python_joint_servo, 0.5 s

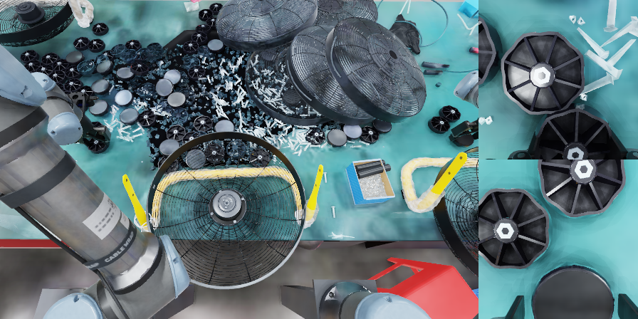R joints -125 -143 -72 -55 90 -39, 550 -825 18, 0 0 -100, 7 -100 0, 87. L joints -53 -124 -112 -34 90 32, 523 506 14, 0 -1 -100, 8 -100 1, 63. Camera 86 -5 819, 42 0 -91, 0 -100 0
right.servo_j([-2.174, -2.503, -1.249, -0.964, 1.567, -0.686])
right.gripper.move(0.087)
left.servo_j([-0.923, -2.168, -1.962, -0.591, 1.569, 0.559])
left.gripper.move(0.063)

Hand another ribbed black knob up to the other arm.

right.servo_j([-2.174, -2.475, -1.243, -0.999, 1.567, -0.686])
right.gripper.move(0.088)
left.servo_j([-0.924, -2.137, -1.957, -0.623, 1.571, 0.558])
left.gripper.move(0.023)
